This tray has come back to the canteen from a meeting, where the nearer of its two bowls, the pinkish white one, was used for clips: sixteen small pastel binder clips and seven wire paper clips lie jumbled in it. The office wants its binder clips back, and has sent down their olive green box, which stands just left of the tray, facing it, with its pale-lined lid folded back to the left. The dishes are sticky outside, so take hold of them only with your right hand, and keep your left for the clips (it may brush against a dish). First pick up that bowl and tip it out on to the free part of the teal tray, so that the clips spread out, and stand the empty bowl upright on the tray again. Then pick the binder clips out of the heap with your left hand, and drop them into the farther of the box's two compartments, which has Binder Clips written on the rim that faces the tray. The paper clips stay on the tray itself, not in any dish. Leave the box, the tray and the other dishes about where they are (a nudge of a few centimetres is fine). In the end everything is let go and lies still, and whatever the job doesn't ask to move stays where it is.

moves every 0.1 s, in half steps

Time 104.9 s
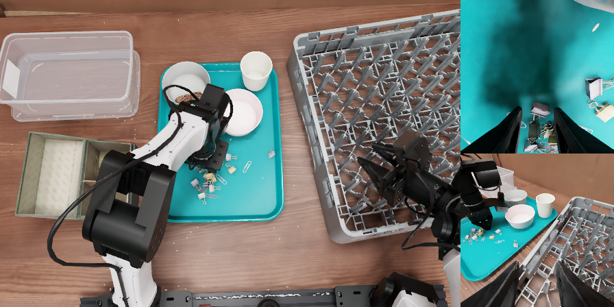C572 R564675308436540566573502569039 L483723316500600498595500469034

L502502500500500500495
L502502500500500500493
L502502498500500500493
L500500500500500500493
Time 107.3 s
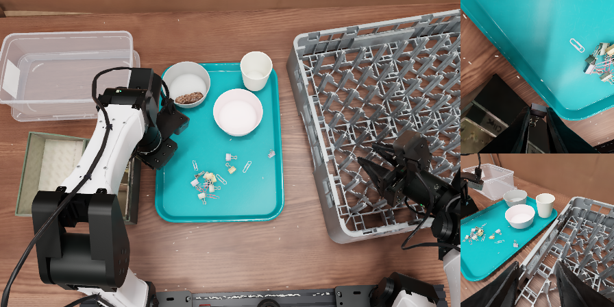C572 R564675308436540566573502569039 L455704312499600494580497441019

L418448501512542497500
L416456499510544497500
L418458499510542497500
L438460505512536499500
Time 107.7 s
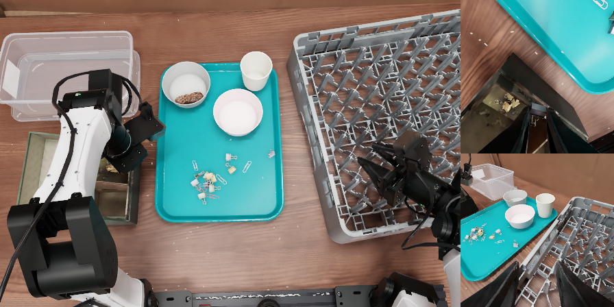C572 R564675308436540566573502569039 L442703309499600493570495429019

L451470510514530499500
L459478511514524499500
L461484509512518499500
L467490509512516499500
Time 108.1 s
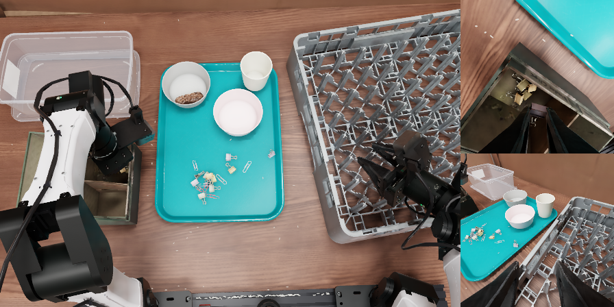C572 R564675308436540566573502569039 L436703309499600495563496422019

L474494504510512499500
L478496500506510500500
L480498496504508500500
L480498498504508500500
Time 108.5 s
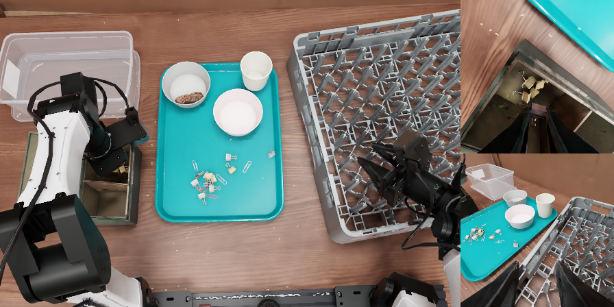C572 R564675308436540566573502569039 L434704310499600497560498420019

L480502496504508500500
L480502496504506500500
L486500495502506498500
L490496497
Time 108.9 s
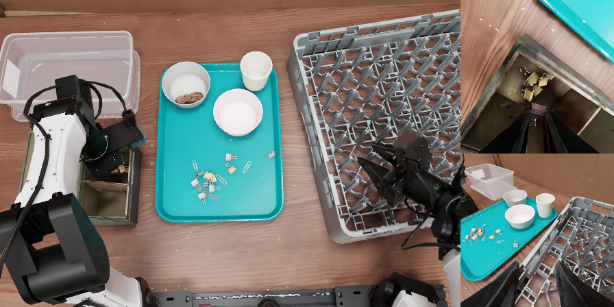C572 R564675308436540566573502569039 L432705309499600497558498418019

L492494499
L494494498
L494494498
L494494498
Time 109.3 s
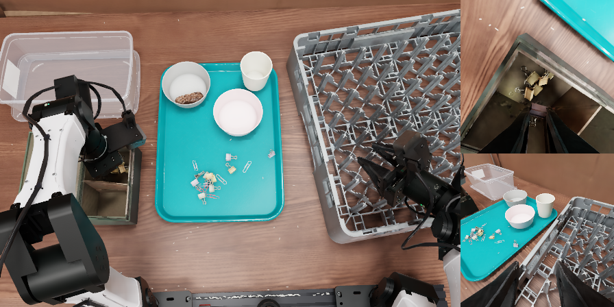C572 R564675308436540566573502569039 L431705309499600497557498418019

L496494500
L498494502
L500496502
L500496504
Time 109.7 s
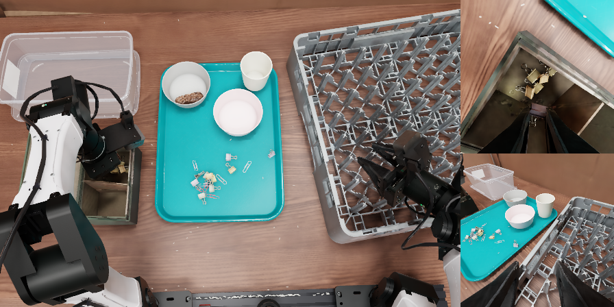C572 R564675308436540566573502569039 L431705309499600497557498418019

L502496504
L502496504
L500496504
L500496502
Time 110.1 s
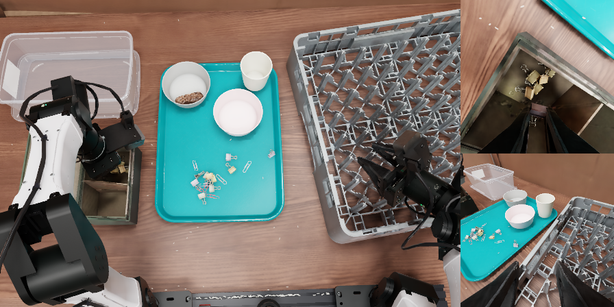C572 R564675308436540566573502569039 L431705309500600498556498417019

L500496502
L500496502
L500496502
L500496502502498502514
L498496502502498502508
L500496502
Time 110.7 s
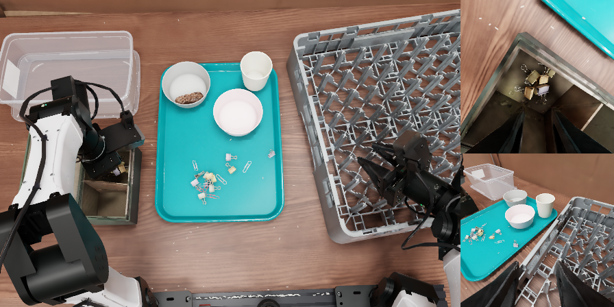C572 R564675308436540566573502569039 L431705309500600498556498417028

L500496500
L500496500
hold
hold
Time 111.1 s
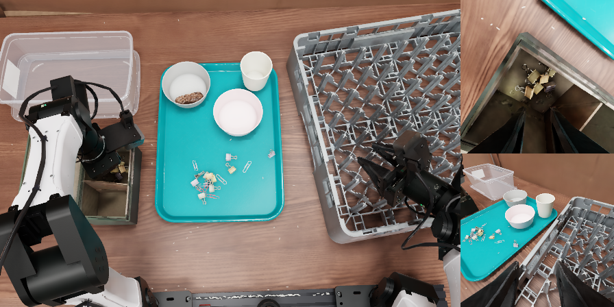C572 R564675308436540566573502569039 L431704309500600498557499418027

L504480500500504500500
L510462501500508500500
L537458511502514502500
L562464523506518502500
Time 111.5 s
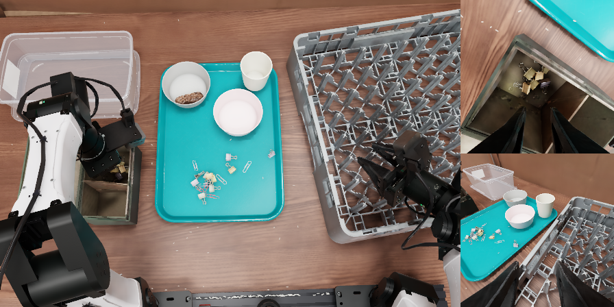C572 R564675308436540566573502569039 L434700309500600498554498416027

L584476521504522502500
L555488514502512500500
L555496514502512500500
L563504515502514500500
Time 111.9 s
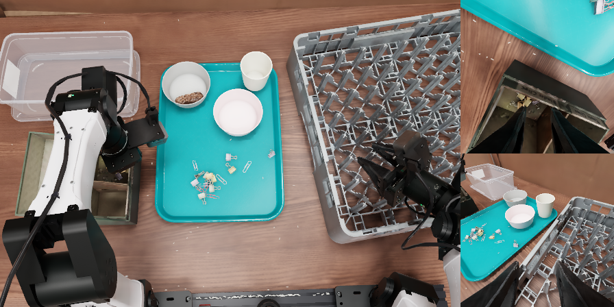C572 R564675308436540566573502569039 L445698310499600498546499411027

L584508517502520500500
L563510511500516500500
L561516513500514500500
L567524513500516500500
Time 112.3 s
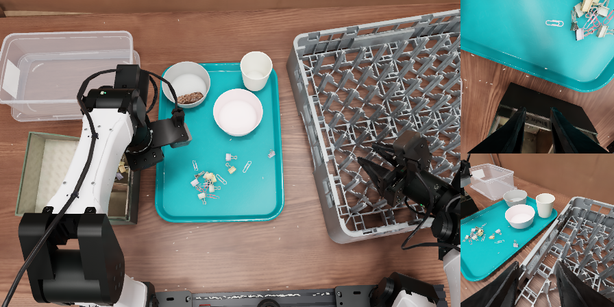C572 R564675308436540566573502569039 L456698312499600500536500407027

L583532513498522500500
L563532507494516502500
L561536507492516503500
L565536513494518502500
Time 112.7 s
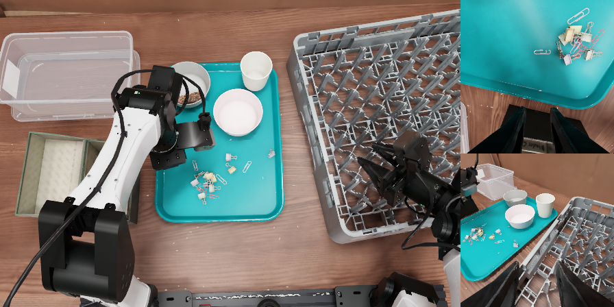C572 R564675308436540566573502569039 L468701313499600500526500403027

L582536520498522502500
L561530515498516502500
L561530515498516502500
L568532519498516502500
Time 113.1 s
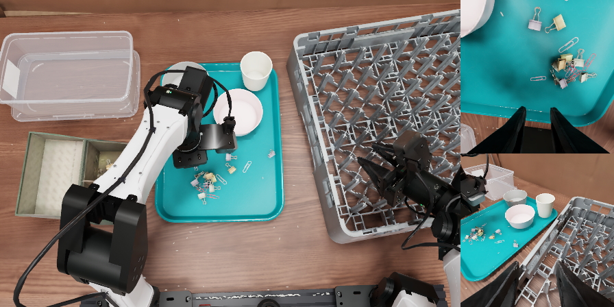C572 R564675308436540566573502569039 L479704315500600500516500401027

L582536520498522502500
L586540517496522502500
L586540517496520502500
L559532513496512502500
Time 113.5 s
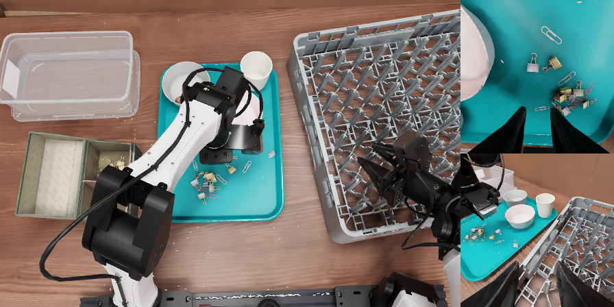C572 R564675308436540566573502569039 L492708317499600500504500400027

L549534510498510502500
L547536512498510502500
L543550511498510502500
L533562505496510504500
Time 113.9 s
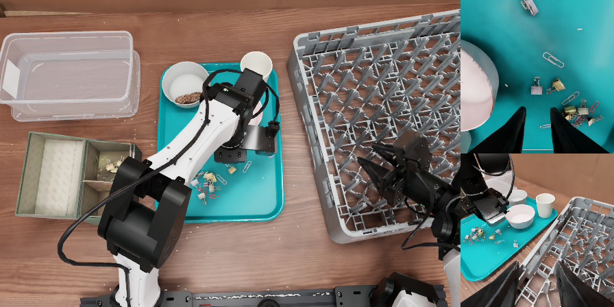C572 R564675308436540566573502569039 L499711318500600501499501400027

L516552501496508504500
L506552498494506504500
L502552496494504504500
L499558490493504507500
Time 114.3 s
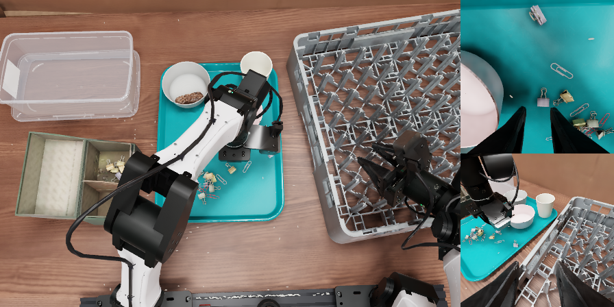C572 R564675308436540566573502569039 L501714321501600503498503400027

L495556484491504507500
L492554481491504507500
L491554483491504507500
L491556483491504507500
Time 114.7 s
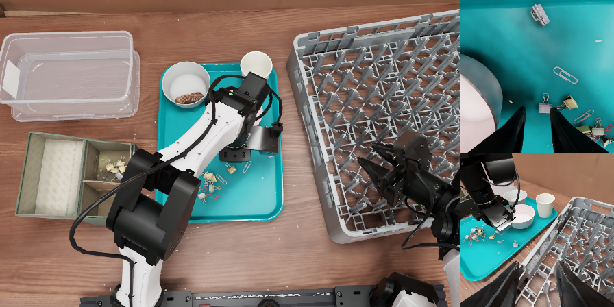C572 R564675308436540566573502569039 L502717321502600504499504400027

L489558483489504509500
L486558481489504509500
L487552483491504509500
L487544483491504507500
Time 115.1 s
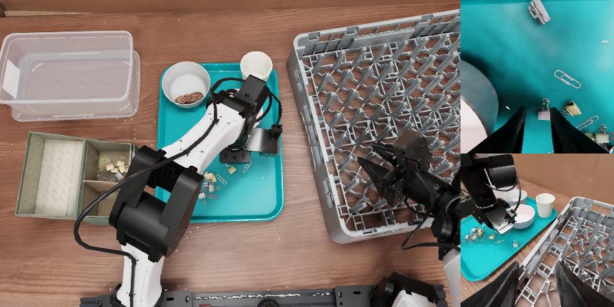C572 R564675308436540566573502569039 L502719321501600503499503400027

L489540483491504507500
L489540483491504507500
L489540483491504507500
L489540483491504507500
L489532485491504507500
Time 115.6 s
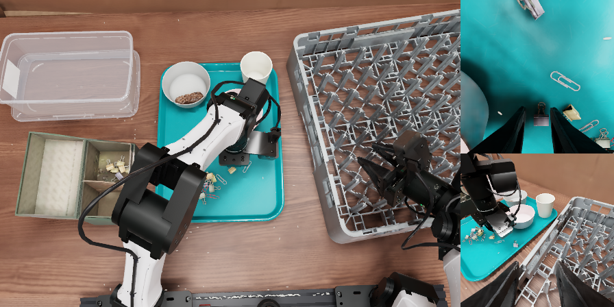C572 R564675308436540566573502569039 L501723319500600500498500400027

L493518491496504504500
L498506498
hold
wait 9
L498502498500500500495
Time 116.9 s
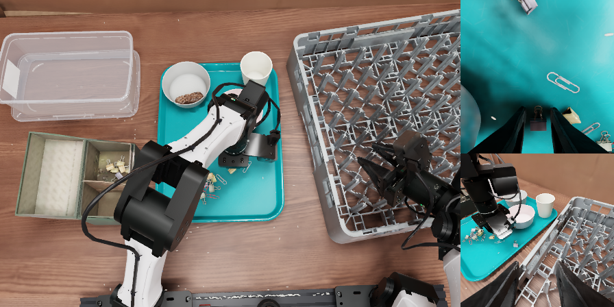C572 R564675308436540566573502569039 L500724319499600499496499400026

L498502498500500500495
L498502498500500500493
L500502500500500500493
L498502502500498502493
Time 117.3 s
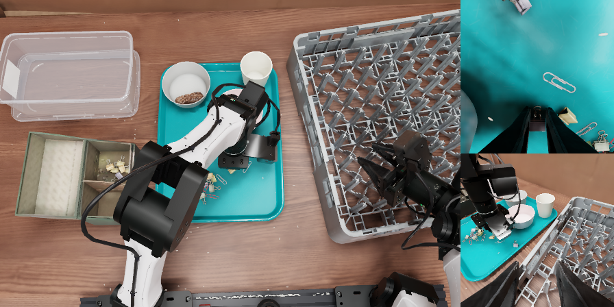C572 R564675308436540566573502569039 L500724318499600498496498400017

L498502502500498502493
L498502504502498502494
L498502506502498502495
L498502506502498502495
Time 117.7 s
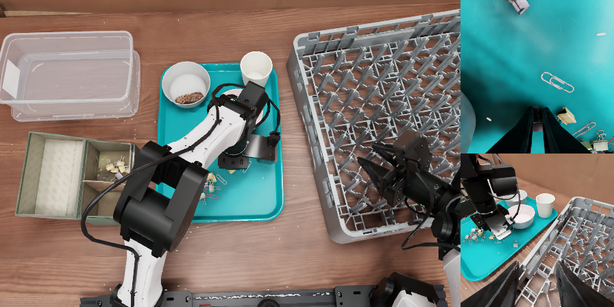C572 R564675308436540566573502569039 L500724318499600498496498400012

L498502506502498502495
L498502506502498502495
L501480510502498502507
L503460514
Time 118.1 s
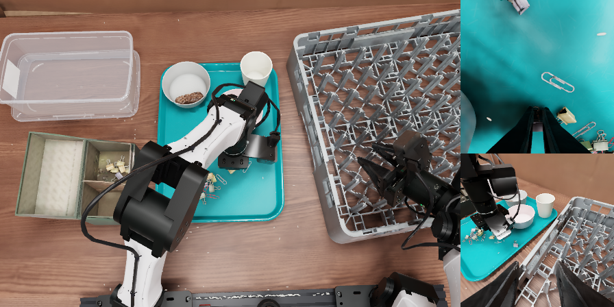C572 R564675308436540566573502569039 L500724318498600498496497400012

L485430511502490500500
L475402512506480496500
L455404510507468493500
L441404519515460491500
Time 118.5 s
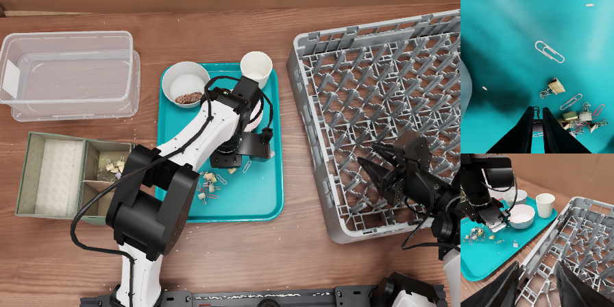C572 R564675308436540566573502569039 L494717317495600495504495400012

L441420513513462491500
L433440493507460493500
L426450484504456496500
L443454487504462496500
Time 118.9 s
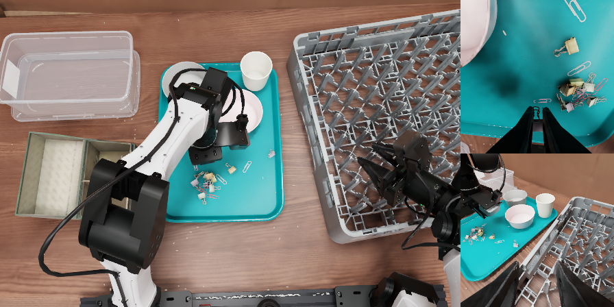C572 R564675308436540566573502569039 L482711317496600497524498403012

L441450491506460496500
L437450487506456494500
L447456486504464494500
L443452489506462494500
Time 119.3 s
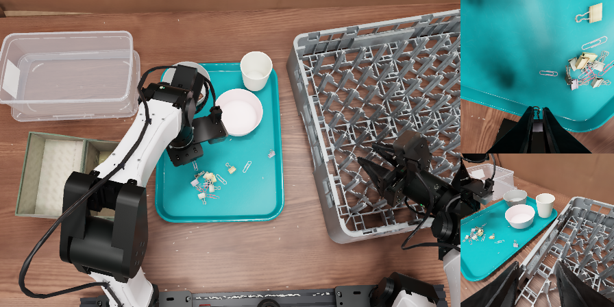C572 R564675308436540566573502569039 L471708316496600497542499409012

L441452487504458494500
L453458486504466494500
L449456488506462494500
L443454485506458494500
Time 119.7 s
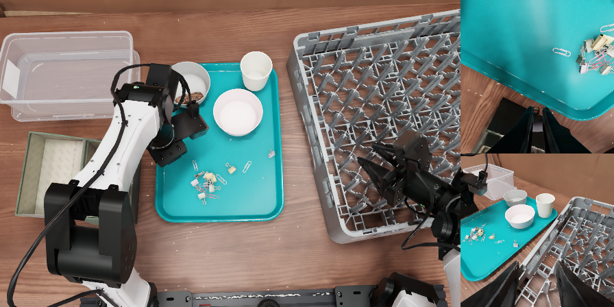C572 R564675308436540566573502569039 L461705315496600496558499419012

L453458486506464494500
L447458488508462495500
L443460485506460496500
L449462484504466496500
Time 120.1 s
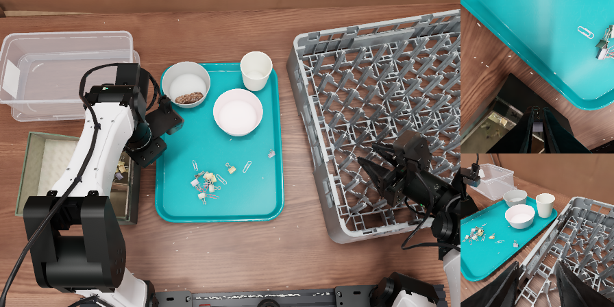C572 R564675308436540566573502569039 L451702313497600496573500431012

L443464485506464496500
L441464487508466495500
L437464485508464495500
L449478486508472495500
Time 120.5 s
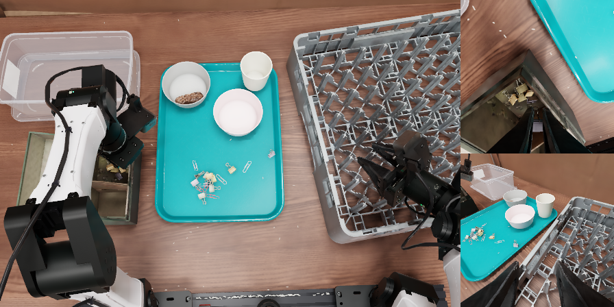C572 R564675308436540566573502569039 L439701311497600495584500445012

L463488491508480495500
L475494490506486496500
L480494496508488495500
L486494495506490496500
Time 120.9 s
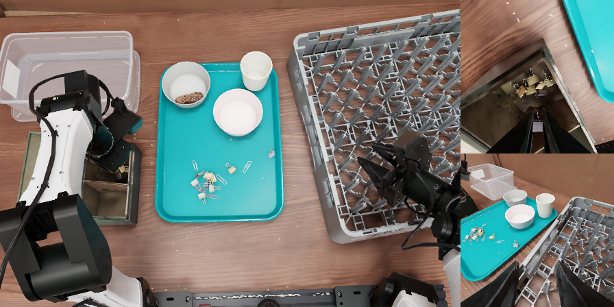C572 R564675308436540566573502569039 L434703310497600496587500451012

L490494495506492496500
L492494497506492496500
L490496497504492496500
L490496497504492496500
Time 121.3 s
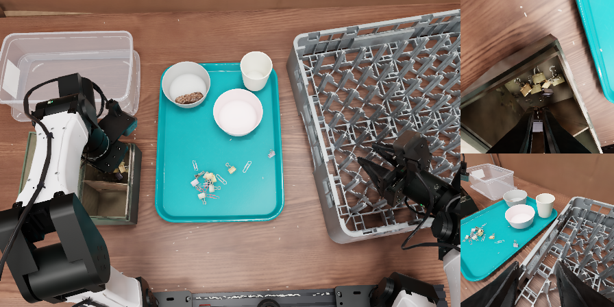C572 R564675308436540566573502569039 L431704310497600497589501454012

L492498497504494496500
L496496494502494494500
L502494496502496494500
L504492498502498494500
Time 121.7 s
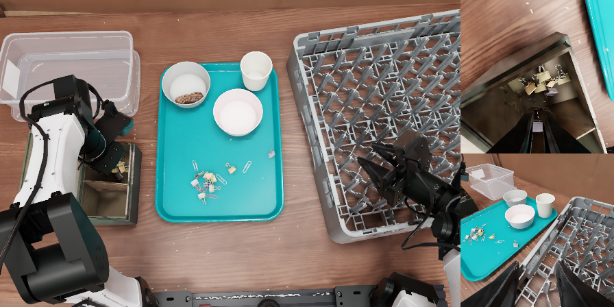C572 R564675308436540566573502569039 L430705309497600497590501456012

L506492498502498494500
L506492498502498494500
L506492498502498494500
L504492498
L504492500
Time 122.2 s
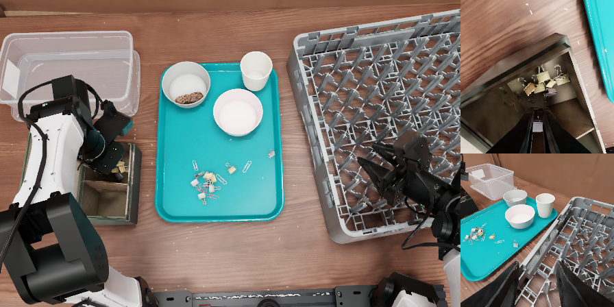C572 R564675308436540566573502569039 L430705309499600497590500456012

L502492502
L502492502
L500494502
L498494504
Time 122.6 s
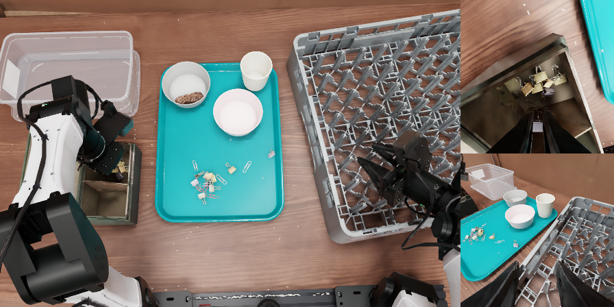C572 R564675308436540566573502569039 L431705309500600497590498457012

L498494502
L498494502502500502529
L498494502502500502529
L498494502502500502516
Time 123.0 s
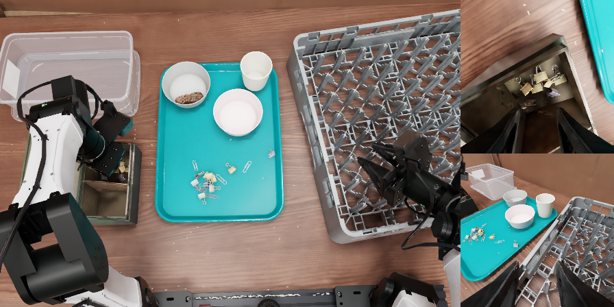C572 R564675308436540566573502569039 L431704309500600497590499457039

L498494502
L498496502
hold
L506476502500492502500
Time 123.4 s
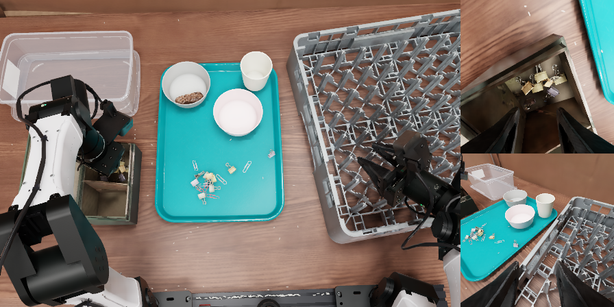C572 R564675308436540566573502569039 L431704309500600497590499457040

L514454501500484502500
L541454507504474502500
L564464517508466503500
L575480510504466502500
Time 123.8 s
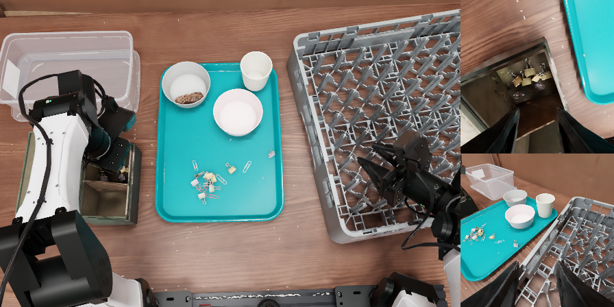C572 R564675308436540566573502569039 L437698309500600498594500466040

L581496504500460502500
L584508499500454500500
L570514494498458500500
L569522488496454500500
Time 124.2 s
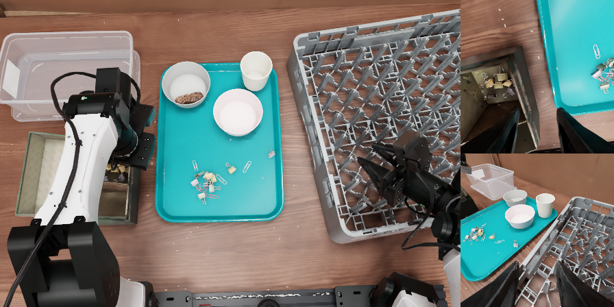C572 R564675308436540566573502569039 L449697309500600499599500483040

L575528490496450500500
L563524491496458500500
L563526489496456500500
L569530490496450500500
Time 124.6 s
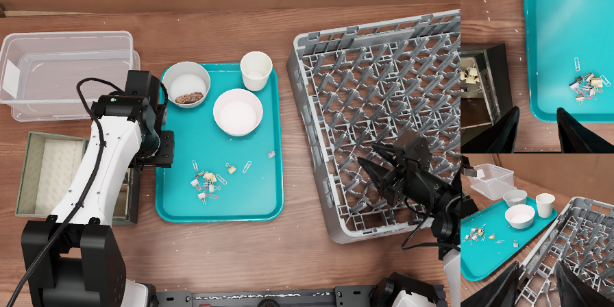C572 R564675308436540566573502569039 L459699309500600500600500503040

L559530489496460500500
L563534487494456500500
L569540486492452503500
L559538485492462503500
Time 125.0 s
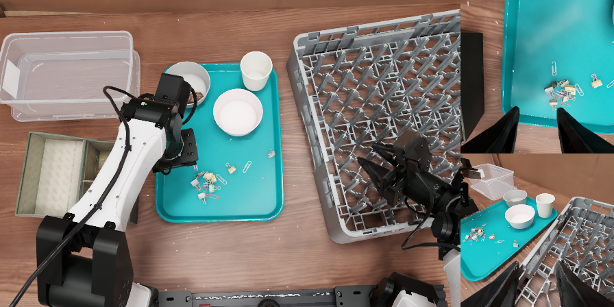C572 R564675308436540566573502569039 L470700309501600502598498521040

L561544485490458503500
L565546487490454503500
L559544485490462503500
L565542489490460503500
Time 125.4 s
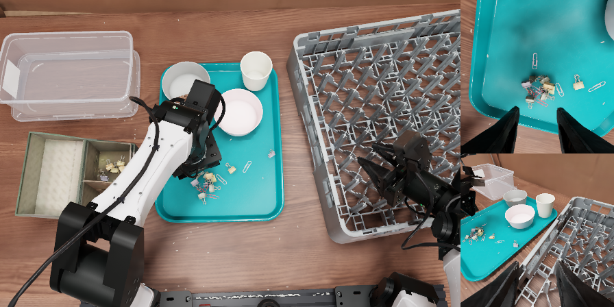C572 R564675308436540566573502569039 L480703307502600500593499538040

L570538492494458502500
L572538496494460502500
L566530503496464502500
L557526506498468502500
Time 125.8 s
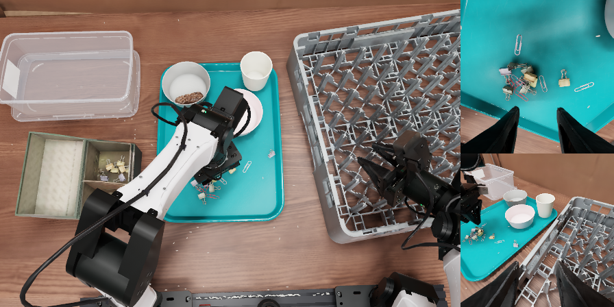C572 R564675308436540566573502569039 L490707306501600498585500553040

L551524506498474502500
L544524502498478502500
L538524503498482502500
L534524501498486502500
